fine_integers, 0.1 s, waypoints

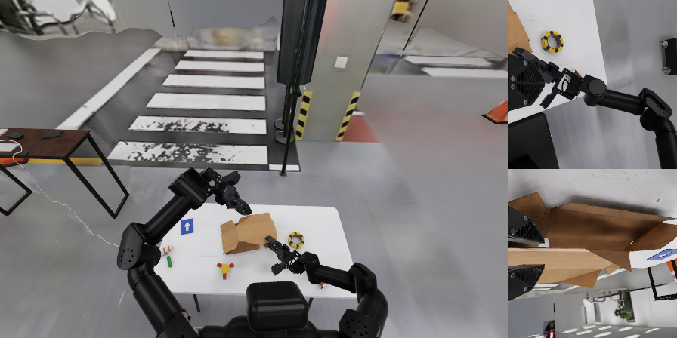R 535 -29 95, 70 65 -31, 33 9 94, 29. L 452 83 519, -17 -70 -69, -97 24 0, 0. Camera -52 58 1299, 70 1 -71, 3 -100 2
53482,-2880,9450,10706,20009,15608,2912,45170,8295,51915,14989,-19089,6382,0

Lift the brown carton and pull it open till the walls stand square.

53276,-2686,9450,10742,19992,15606,3077,45229,8331,51985,14999,-19072,6401,0
